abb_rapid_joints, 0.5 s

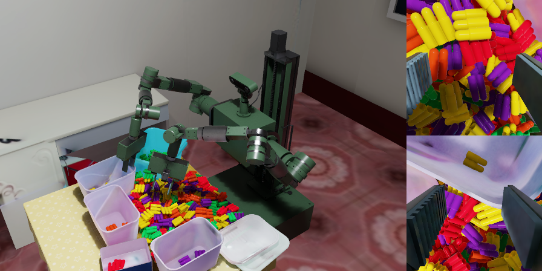R joints 26 96 -1 -57 -80 -100 -57, 652 -81 181, 22 -8 -97, -85 -50 -15, 43. L joints -52 84 35 -84 49 -65 70, 589 97 152, 32 -5 -95, 74 -62 28, 62. Torso joints 208. Base. Camera 1169 1267 1306, -46 -68 -56, -83 56 0
T_ROB_R: MoveAbsJ [26.2,95.6,-0.9,-57.1,-79.8,-99.7,-57.0], vmax, fine, tool0;
T_ROB_R: g_MoveTo 42.6;
T_ROB_L: MoveAbsJ [-51.6,83.7,35.5,-83.9,49.2,-65.5,69.9], vmax, fine, tool0;
T_ROB_L: g_MoveTo 61.9;
Set_torso [208.1];
Set_base [0.0,0.0,0.0];

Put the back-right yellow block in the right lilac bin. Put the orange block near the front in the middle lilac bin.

T_ROB_R: MoveAbsJ [26.5,98.5,-0.9,-57.9,-79.9,-101.1,-61.2], vmax, fine, tool0;
T_ROB_R: g_MoveTo 62.2;
T_ROB_L: MoveAbsJ [-54.1,83.5,35.8,-88.9,48.7,-64.1,62.4], vmax, fine, tool0;
T_ROB_L: g_MoveTo 62.1;
